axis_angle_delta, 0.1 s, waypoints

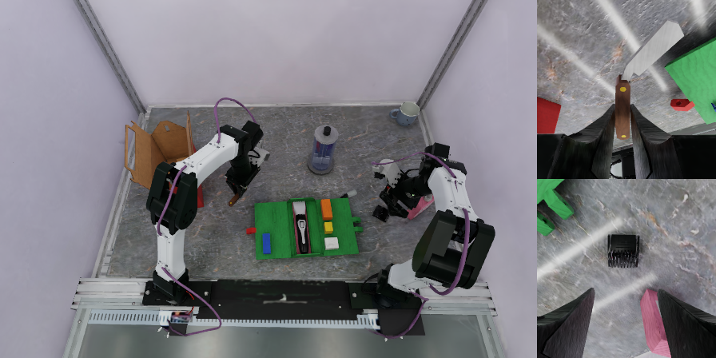R 257 -357 94, 22 35 -91, 83 -56 -1, 65. L 309 131 73, -3 -4 -100, -55 -83 5, 14. Camera -153 -5 970, 50 4 -87, 2 -100 -4

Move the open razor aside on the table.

right position: 0.0 -0.1 0.0; rotation: -0.42 0.74 0.53 0.4; gripper: 6.6
left position: 2.6 -2.0 -0.5; rotation: 0.15 -0.04 0.99 28.6; gripper: 0.0
